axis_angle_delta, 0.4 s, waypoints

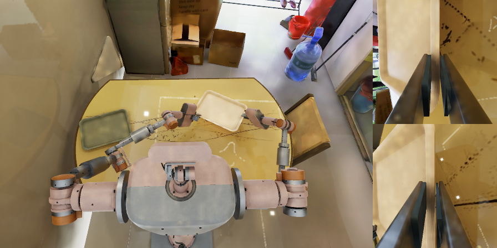R 587 -404 62, 62 40 -68, -36 -62 -70, 8. L 591 -116 62, 39 -66 -65, -60 35 -72, 8. Camera -193 -1 1250, 52 -3 -85, -2 -100 2

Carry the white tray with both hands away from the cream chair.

right position: -9.3 12.9 1.3; rotation: 0.00 0.02 -1.00 11.1; gripper: 0.0
left position: -3.7 12.3 1.4; rotation: 0.01 0.01 -1.00 11.0; gripper: 0.0
